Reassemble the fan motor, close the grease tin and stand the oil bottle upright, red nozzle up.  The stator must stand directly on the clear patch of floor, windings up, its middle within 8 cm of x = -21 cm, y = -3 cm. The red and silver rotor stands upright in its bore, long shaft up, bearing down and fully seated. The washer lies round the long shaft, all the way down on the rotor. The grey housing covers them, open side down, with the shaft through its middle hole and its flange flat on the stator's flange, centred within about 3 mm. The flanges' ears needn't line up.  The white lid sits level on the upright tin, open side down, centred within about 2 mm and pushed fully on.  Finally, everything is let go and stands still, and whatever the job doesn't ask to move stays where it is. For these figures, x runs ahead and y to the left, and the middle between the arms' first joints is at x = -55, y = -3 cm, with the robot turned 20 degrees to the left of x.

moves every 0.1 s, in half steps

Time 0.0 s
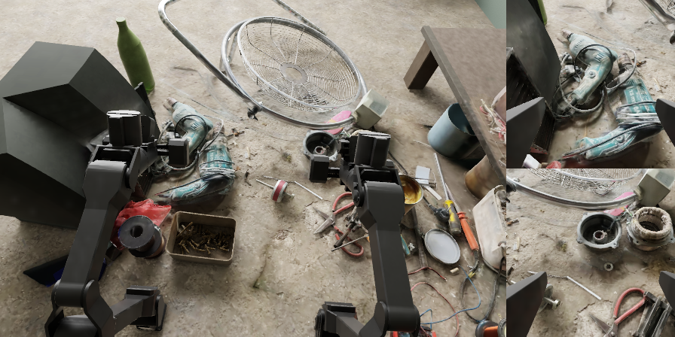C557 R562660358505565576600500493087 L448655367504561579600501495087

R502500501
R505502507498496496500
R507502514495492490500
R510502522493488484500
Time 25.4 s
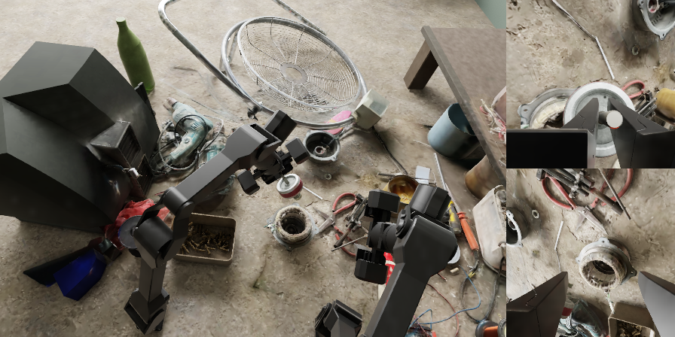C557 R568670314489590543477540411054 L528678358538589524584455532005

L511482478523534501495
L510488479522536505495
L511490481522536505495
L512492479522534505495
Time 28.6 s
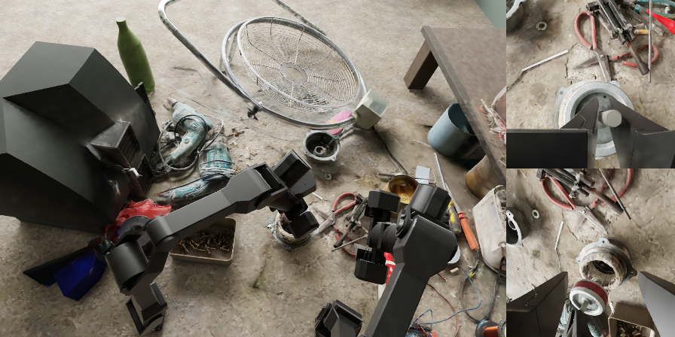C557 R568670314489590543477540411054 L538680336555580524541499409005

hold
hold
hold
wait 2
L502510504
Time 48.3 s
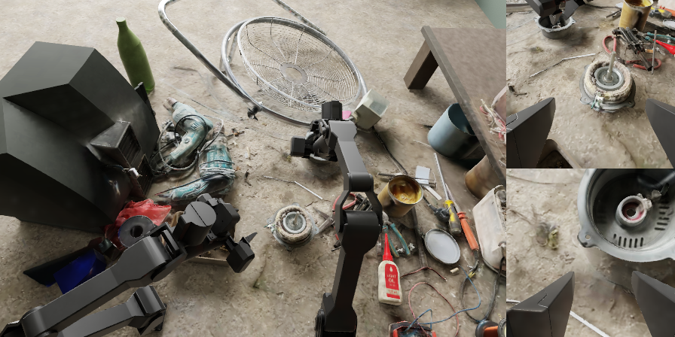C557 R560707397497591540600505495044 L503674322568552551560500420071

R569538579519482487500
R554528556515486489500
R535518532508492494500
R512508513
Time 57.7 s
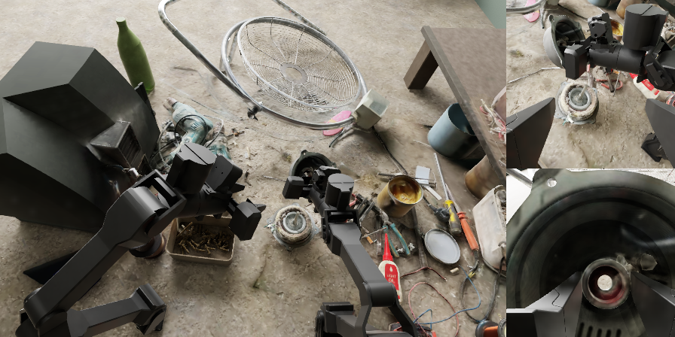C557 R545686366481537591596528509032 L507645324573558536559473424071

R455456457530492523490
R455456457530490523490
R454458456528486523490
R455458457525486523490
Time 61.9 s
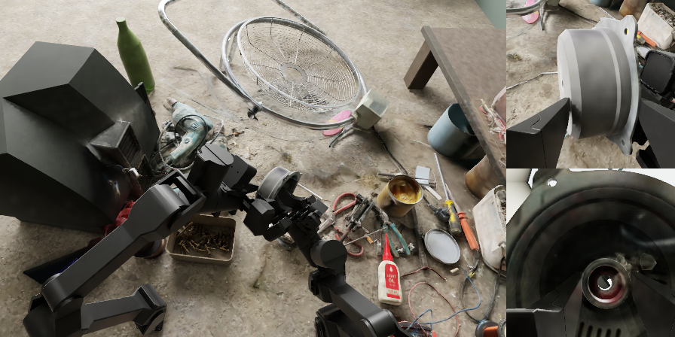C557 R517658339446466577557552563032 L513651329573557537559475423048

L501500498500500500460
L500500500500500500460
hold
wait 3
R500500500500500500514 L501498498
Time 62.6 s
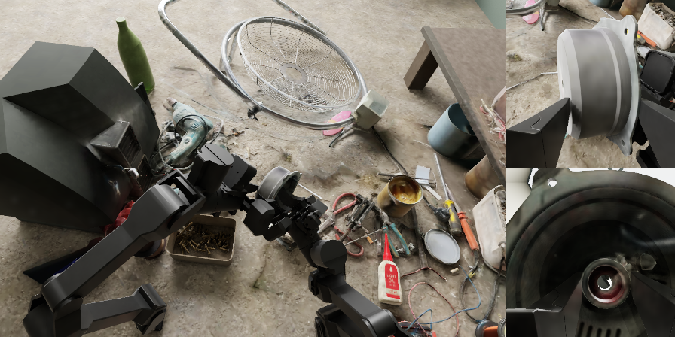C557 R517657339446466577557552563032 L513651329573557537559475423048

R500502500500500500513
R508502494497502500512
R516500487496504499500
R520504486491504498500 L499496502
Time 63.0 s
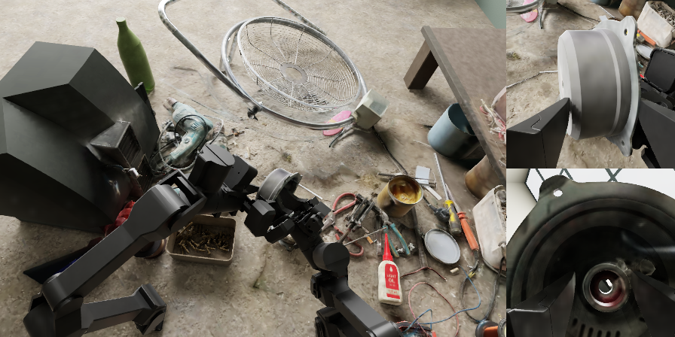C557 R519657337447467578558553562043 L513652328573558537559475423048

R521502484491504498500
R521502484493506499500
R521504484494506498500
R521502484494506498500
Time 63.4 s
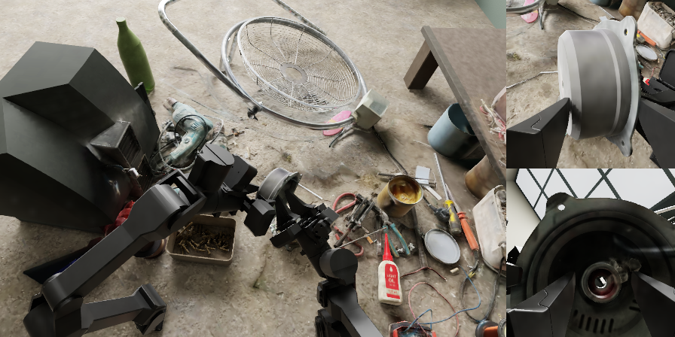C557 R523657334450471582561555557043 L513651328573558537559475423048

R521502484493506496500
R521500484491506498500
R520502486493506499500
R522504487487506500500
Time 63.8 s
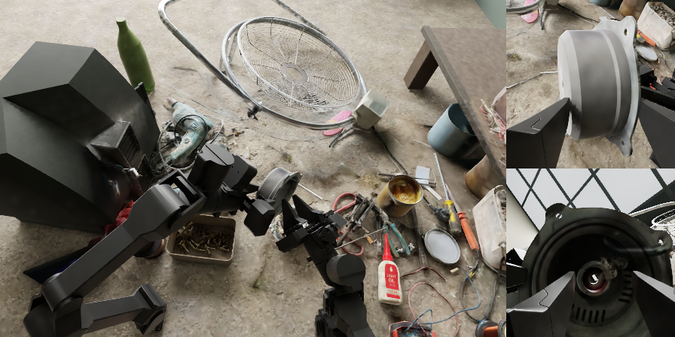C557 R527657331453476585564557552043 L513651328573558537559475423048

R523504485483508499500
R522504487473508501500 L504510501512506505490
R520508488463506503500 L507520501522512508490
R519508490459506505500 L508526499528514510490
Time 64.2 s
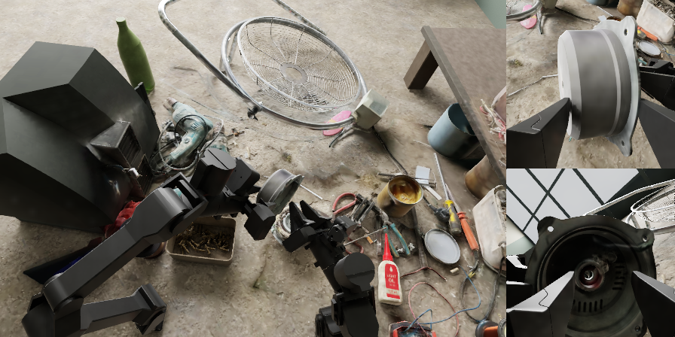C557 R531658329457494590566566536043 L514654328573557538555484418048

R518508491459506505500 L508526499528514510490
R516508493461506506505 L510526501528514510490
R518508494459508508505 L510526501526514509490
R515512494459508508505 L509526502526514509490
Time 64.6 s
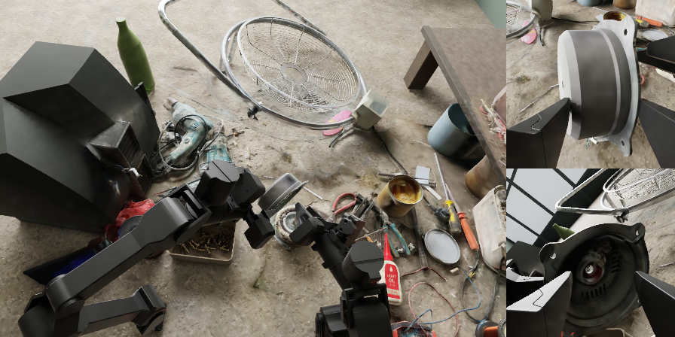C557 R535658326461516591564576514048 L516659328574554541546503411048

R515510492461510506500 L507524501528514510490
R515510492461510506500 L508524499528512510490
R515510492459512508500 L508524499528512510490
R516510493459512508500 L510524501528512510490
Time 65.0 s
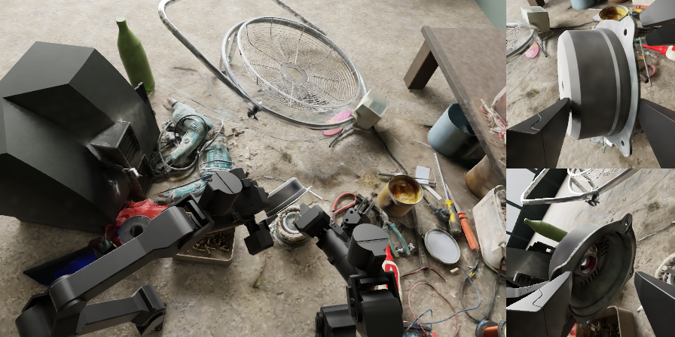C557 R537660325465535587560579492048 L517663328574551543538520410048

R516510493461512506500 L510526501528512510490
R516508493462514507506 L508524499528512510490
R515508492462514507506 L507524501528512510490
R515508492462516507500 L508524499528512510490
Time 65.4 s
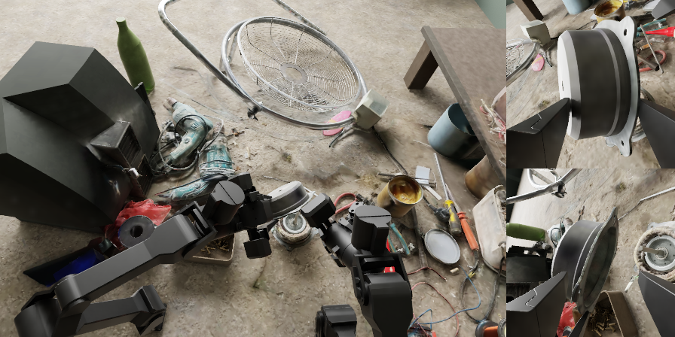C557 R540662323470558576554576463054 L519669329575548546526542413048

R515510492462516507500 L510526501526510509490
R515508492462516507500 L510526501526510509490
R518508491461518506500 L507526501527510512490
R515508492462518507500 L507528501527510512490
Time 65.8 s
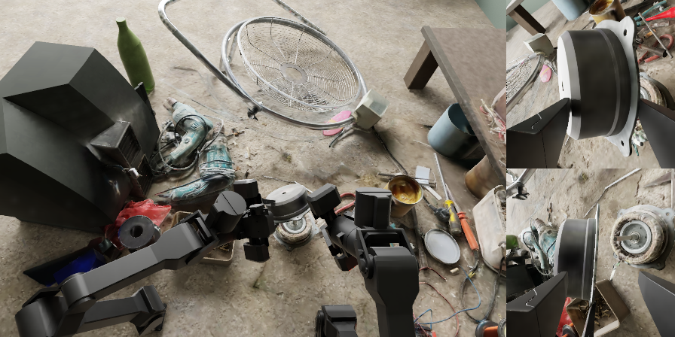C557 R543664322475575561545565438054 L521673329576544548516559421048

R515510492462518507500 L510526501527510512490
R515508492462518507505 L510526501527510512490
R516506490464520506505 L508528499527510512490
R510504495479512503500 L508528499527508512490
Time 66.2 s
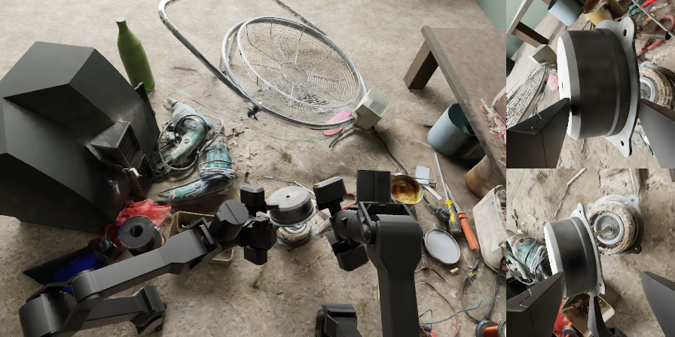C557 R546666320478587544533549420059 L522678329576541550505573432048

R504504498492504501500 L508528499527508512490
L510524501527508512490
L508526499525508511490
L504514501518504507490
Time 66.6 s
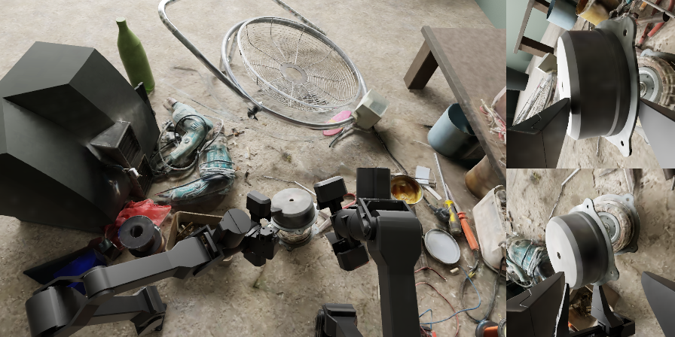C557 R547666320478588542533548418059 L524683329576538553496584446048

L503516500515502507490
L506516500516504509490
L506518500516504509490
L506516500515504507490
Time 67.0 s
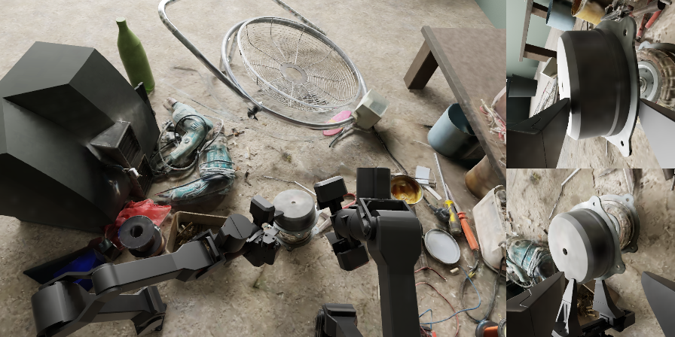C557 R547666320478588542533548418059 L525686329576536554490589455048

L506514500513504506490
L506514500513504506490
L503514500513504506490
L503512500510502506490
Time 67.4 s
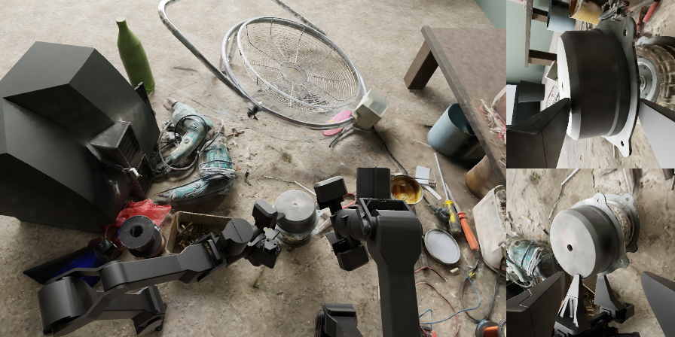C557 R547666320478588542533547418059 L526688329576534555485592464048

L503512500509502505490
L503510500509502505490
L503510500509502505490
L503510500509502505490
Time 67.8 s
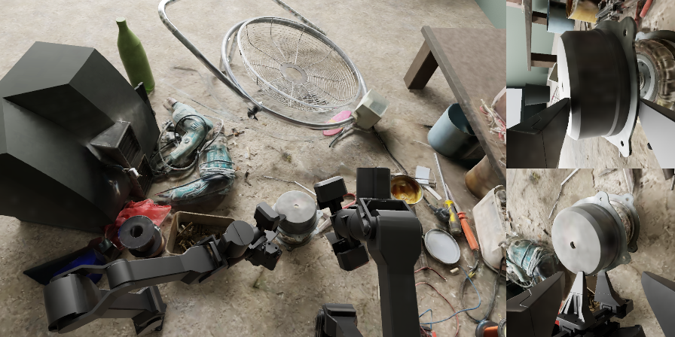C557 R547666320478588542533547418059 L526690329576533556482593469048

L503510500507502504490
L503508500507502504490
L503510500509502505490
L503510500509502505490
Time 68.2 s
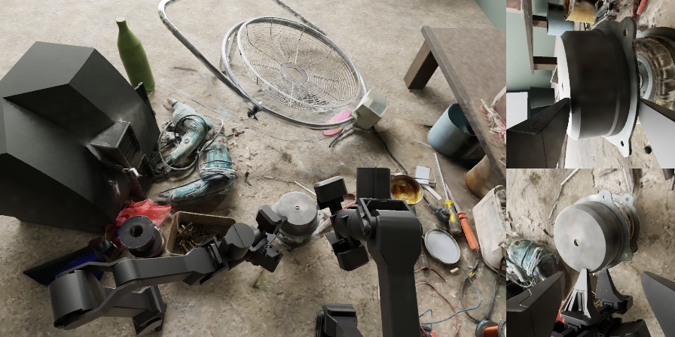C557 R547666320478588542533547418059 L527691329576532556479595475048

L502510501509500505490
L501512498507500504490
L501512498507502504490
L501508498505502504490
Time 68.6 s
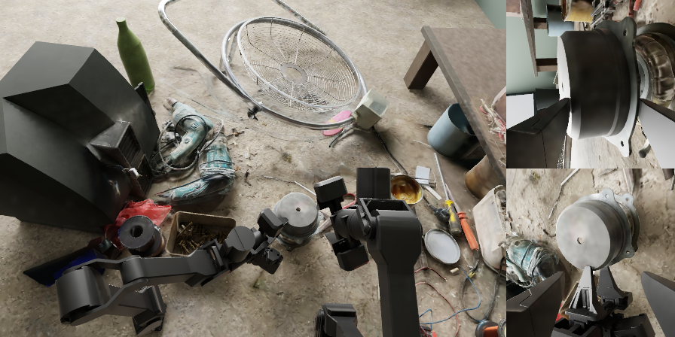C557 R547666320478588542533547418059 L528693329576530557477595481048

hold
hold
hold
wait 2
L501504498
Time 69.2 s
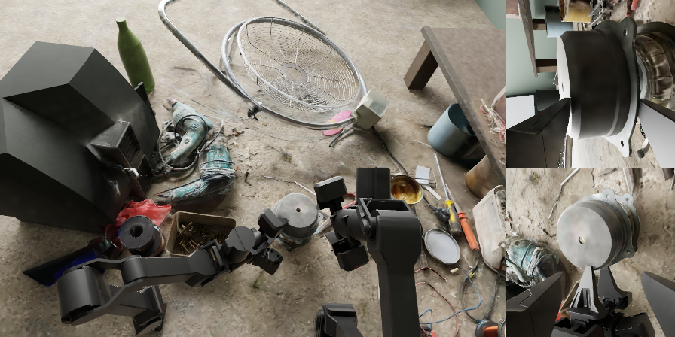C557 R547666320478588542533547418059 L528693329576531557476595481048

L500508500
L500510500
L500510500
L500512500501500498490
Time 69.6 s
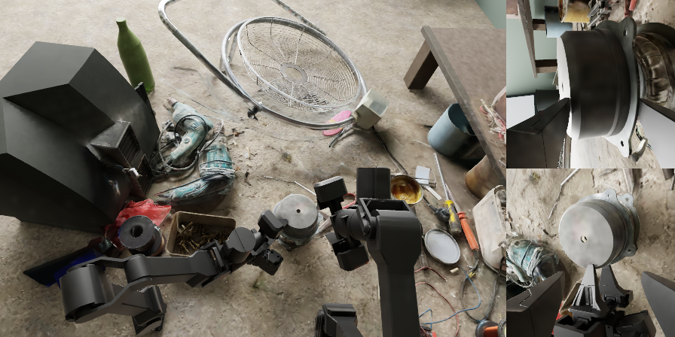C557 R547666320478588542532547418059 L528695329576530557476595481048

L500510500
L500510500
L500508500
L497512500
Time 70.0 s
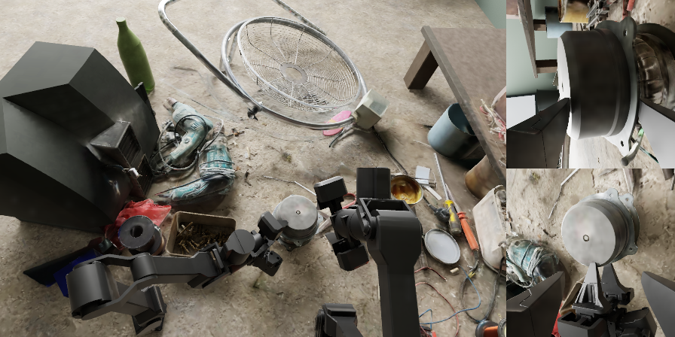C557 R547666320478588542532547418059 L528697329577530557477596482048

L500510500
L500510500
L500510500
L499512502
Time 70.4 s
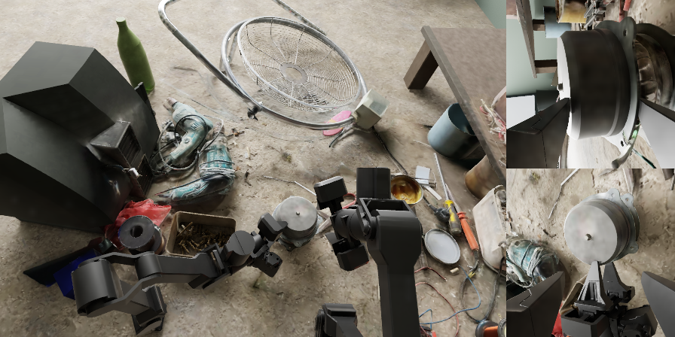C557 R547666320478588542532547418059 L528698329577530557477596482048

L497512500
L498512499
L500512500
L499510502
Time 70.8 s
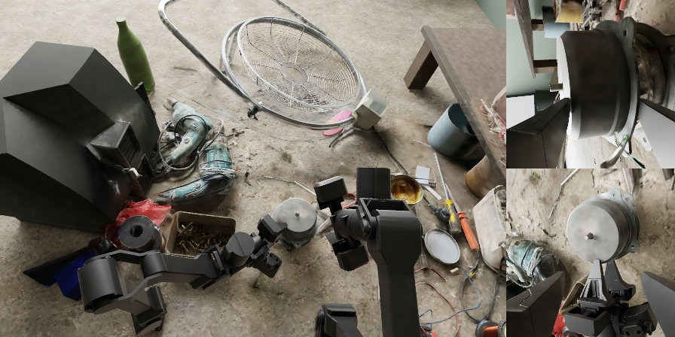C557 R547666320478588542532547418059 L528700329577529557477596482048

L499510502
L499510502
L498512499
L498512499
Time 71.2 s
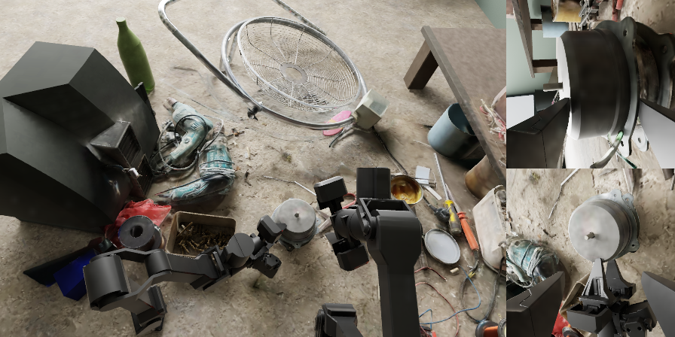C557 R547666320478588542532547418059 L528702329576529557477596482048

L499512502
L499510502
L498510499
L499510502
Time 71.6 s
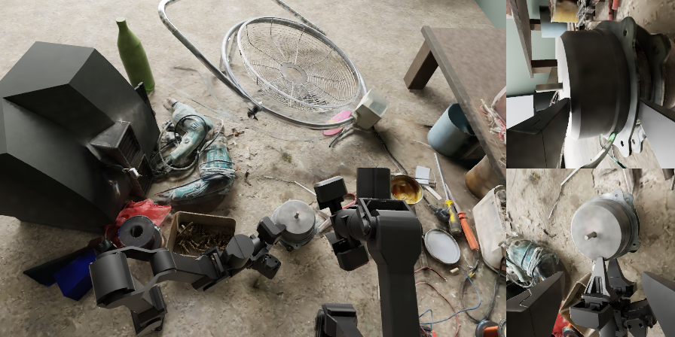C557 R547666320478588542532547418059 L528704329577529557477596482048

L499512502
L499510502
L498512499
L500512500
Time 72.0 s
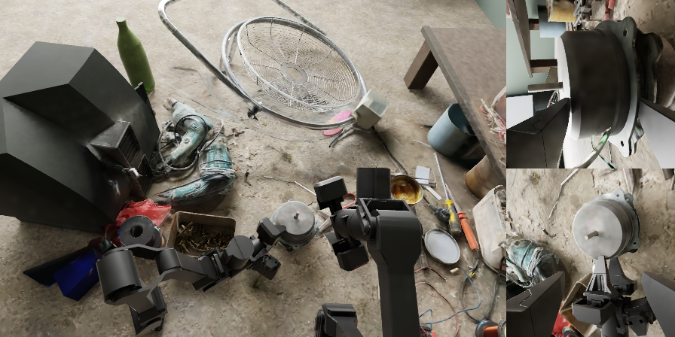C557 R547666320478588542532547418059 L528706329576530557477596482048

L500510500
L500504500
hold
hold
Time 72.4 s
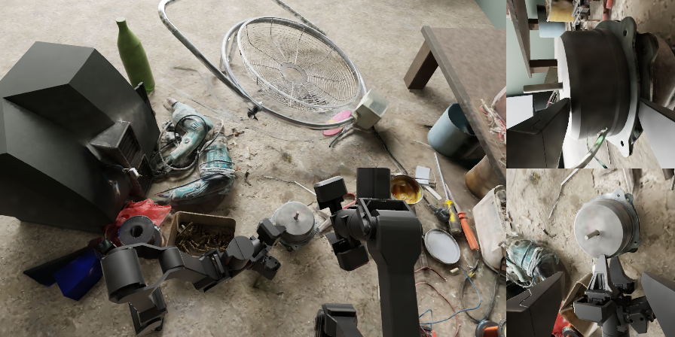C557 R547666320478588542532547418059 L528706329576529557477596482048

hold
L498502499499500502514
L497500500499500502509
L491498492500500500509
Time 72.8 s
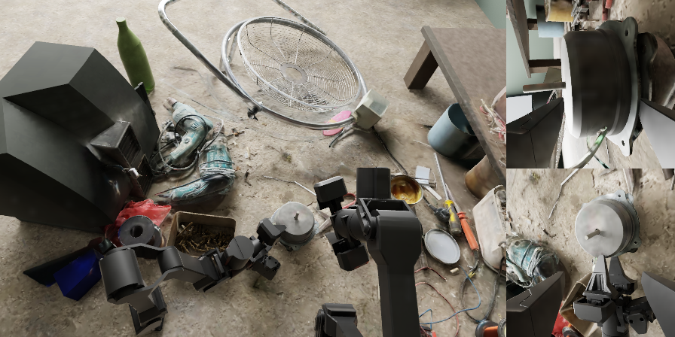C557 R547666320478588542532547418059 L527706328576530557477595482057

L483498486
L480468486
L485432490
L477418483483500501500
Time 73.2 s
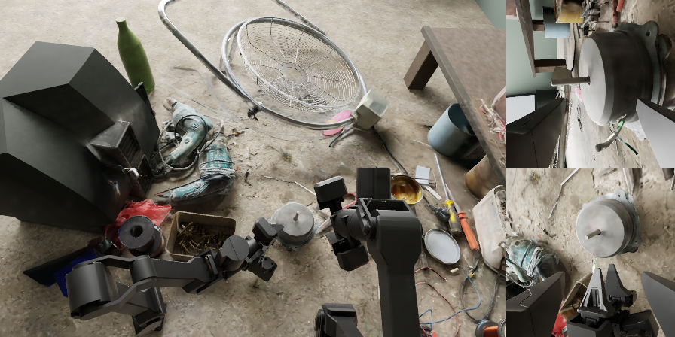C557 R547666320478588542532547418059 L524697326577530557477595481056

L467420474470500501500
L457434467460500501507
L456442465460498501507
L456448465459496502508
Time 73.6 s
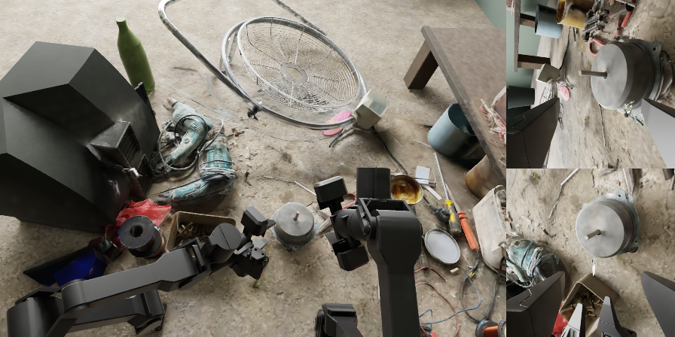C557 R547666320478588542532547418059 L517684320575544549478587457064

L456450468459494499500
L456452468459492499506
L459454468459492502500
L474470481475496502500
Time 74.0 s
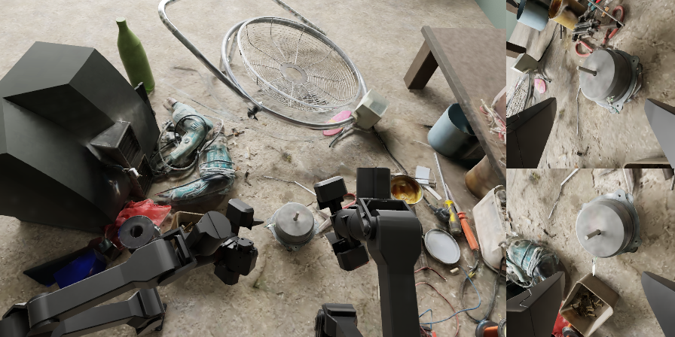C557 R547666320478588542532547418059 L509674314573555540481573434069

L490492494490498502500
L498504499
hold
hold
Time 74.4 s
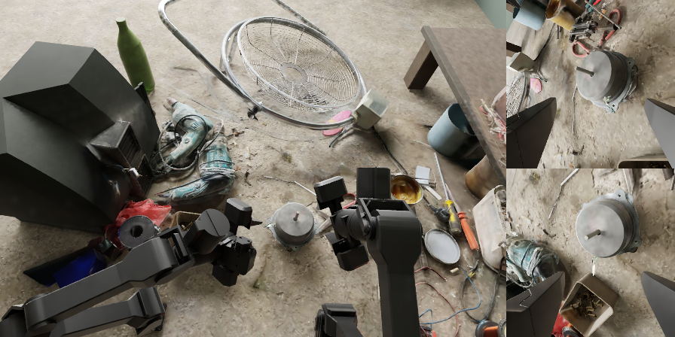C557 R547666320478588542532547418059 L509673313573556539481571432069

hold
hold
R506500505500504500500
R524504521496516499500
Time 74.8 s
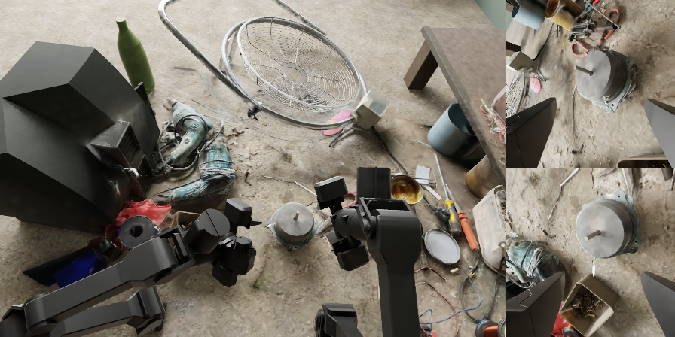C557 R547666321479588542531547417059 L509673313573557539481571432069

R550508540490530499500
R579516559486542498500
R609524566480554499500
R636536565477564499500
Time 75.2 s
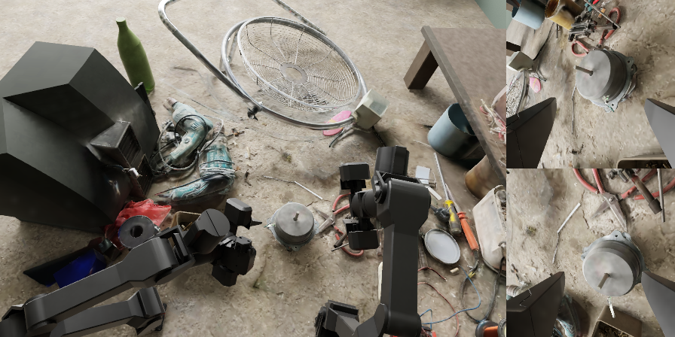C557 R565670332491593536504536407059 L509673313573557539481571432069

R661548554476572501500
R680560534475574502500
R693572511473576504500
R694580483475574505500
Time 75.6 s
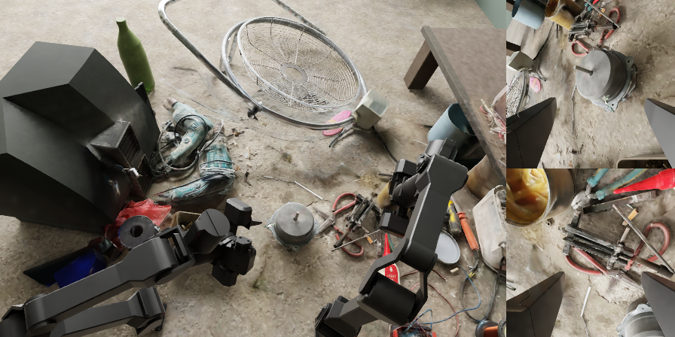C557 R601684337504598519455519413059 L509673313573557539481571432069

R687586459476572506500
R671588440478566505500
R646584429479558506500
R615572429485548506500
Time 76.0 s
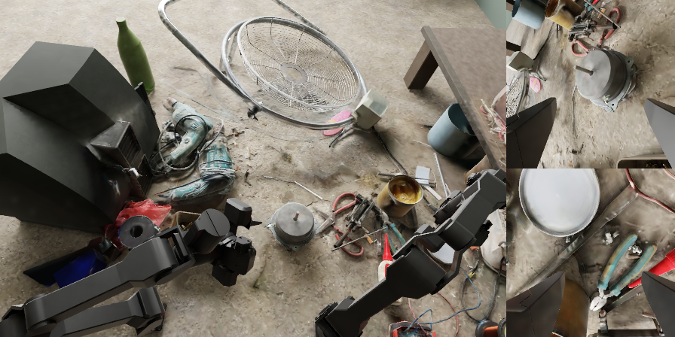C557 R633701324504600502421504438059 L509673313573557539481571432069

R583556439489536504500
R548534462493522502500
R517512486497508500500
R504502498
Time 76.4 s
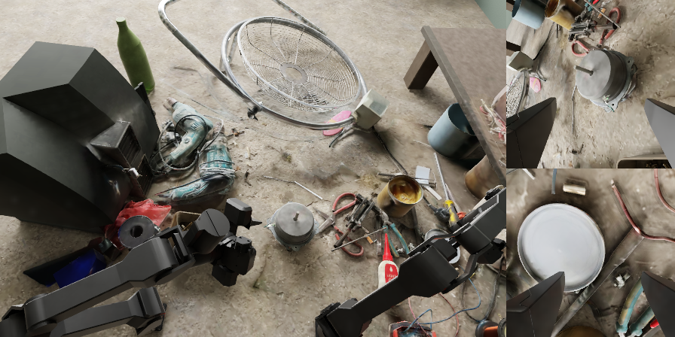C557 R641707317502600497414500449059 L509673313573557539481571432069

hold
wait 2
R500508497504500498495
R498518496508500496495
R497524495510500498490
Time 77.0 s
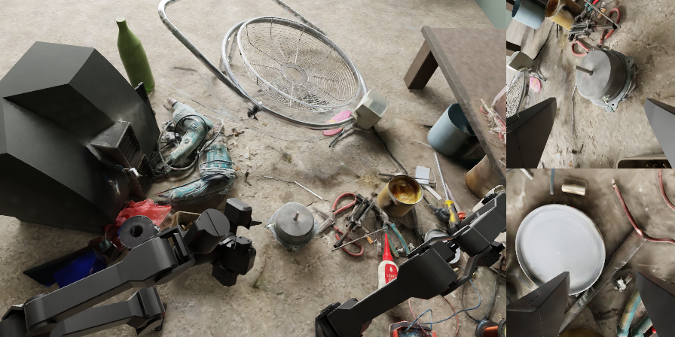C557 R641710317503600500414503450051 L509673313573557539481571432069

R497524495511500499490
R497524495510500498490
R497524497511500496491
R497524497508500496490
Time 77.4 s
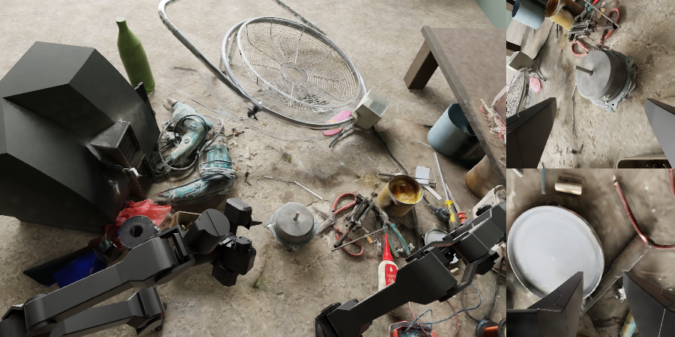C557 R641714316505600506414507450030 L509673313573557539481571432069

R498526499506500500493
R500524500503500500495
R500524503502500501494
R500522503
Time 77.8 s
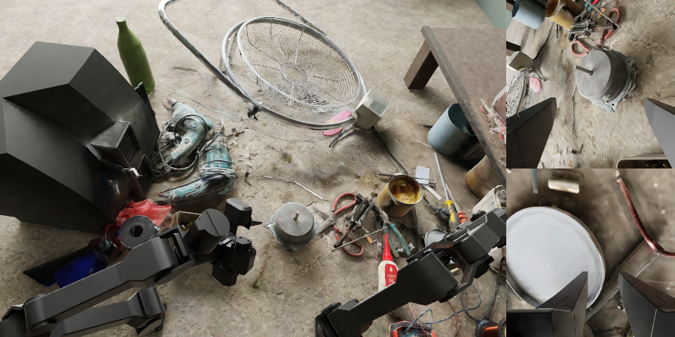C557 R641719316506599509414509451020 L509673313573557539481571432069

R500520503
R500514500500500500491
R500506500500500500490
R497500500500500500495
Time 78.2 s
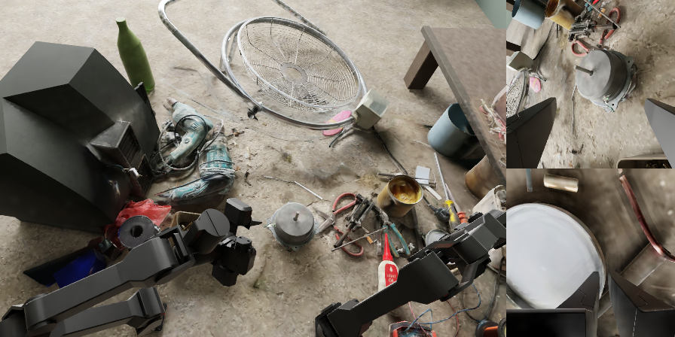C557 R641721316506599509414509451006 L509673313573557539481571432069

R499500502500500500495
R500500500500500500495
hold
hold
hold
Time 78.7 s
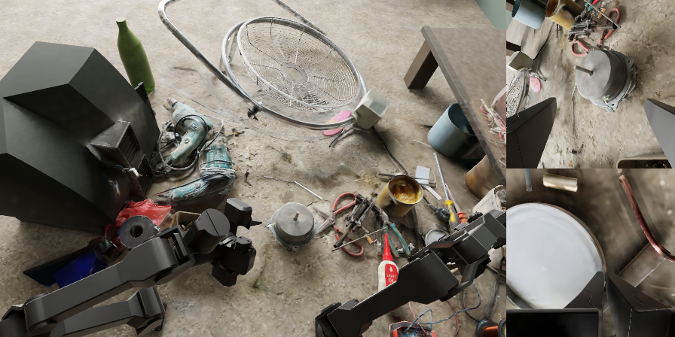C557 R641721316506599509414509450001 L509673313573557539481571432069

R498460499500500500505
R498420499
R500436500
R498478499
